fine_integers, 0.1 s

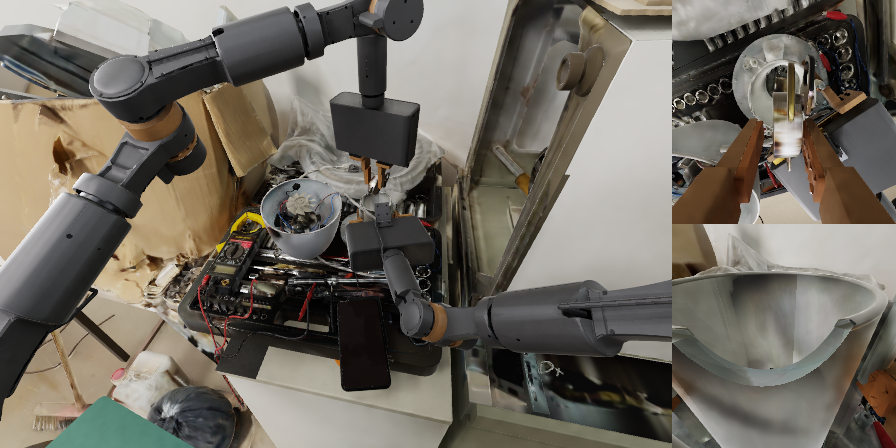R 626 174 73, 86 48 -17, 48 -88 0, 63. L 622 177 160, 4 -1 -100, -19 -98 0, 20. Base. Head 24 43. Camera 140 23 506, 66 34 -67, 39 -92 -7
62631,17417,7294,-21103,-5429,-17840,6250,62189,17706,15997,31203,-2920,690,1984,0,0,0,4201,7592

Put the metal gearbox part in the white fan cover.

62633,17407,7307,-21109,-5427,-17842,6002,62415,17694,15851,31201,-2873,768,1404,0,0,0,4189,7591
